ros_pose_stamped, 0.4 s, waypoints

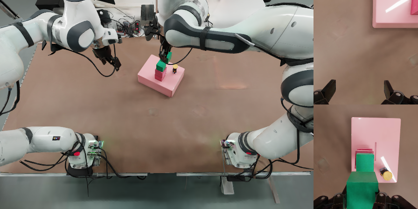R 455 -32 359, 5 -1 -100, 90 -44 5, 42. L 403 286 334, 0 2 -100, -48 -88 -2, 84. Camera -52 21 935, 35 1 -94, 0 -100 -1
right_pose: {position: {x: 0.4546, y: -0.0316, z: 0.3588}, orientation: {x: 0.848, y: 0.530, z: 0.017, w: 0.016}}
right_gripper: {position: 0.0417}
left_pose: {position: {x: 0.4032, y: 0.2858, z: 0.3340}, orientation: {x: -0.969, y: 0.247, z: 0.005, w: 0.012}}
left_gripper: {position: 0.0844}

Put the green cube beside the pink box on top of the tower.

right_pose: {position: {x: 0.4727, y: -0.0042, z: 0.3183}, orientation: {x: 0.860, y: 0.510, z: -0.001, w: 0.001}}
right_gripper: {position: 0.0022}
left_pose: {position: {x: 0.3968, y: 0.2841, z: 0.3333}, orientation: {x: -0.969, y: 0.245, z: 0.005, w: 0.001}}
left_gripper: {position: 0.0850}
